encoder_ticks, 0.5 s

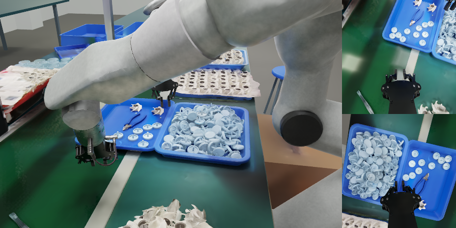R joints 80 27 -104 -80 31 23 58, 395 -15 88, -18 34 -92, 94 35 -5, 16. L joints -82 57 117 -71 -55 7 -42, 473 297 67, 23 -48 -85, -90 -43 0, 21. Camera 153 820 490, 23 -86 -45, -97 -26 0
2955,2352,868,1139,2396,2305,2708,16,1119,2702,3383,1239,1421,2124,1573,21

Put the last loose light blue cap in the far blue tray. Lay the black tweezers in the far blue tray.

2999,2334,827,992,2319,2232,2791,14,1232,2753,3276,1412,1271,2163,1633,22
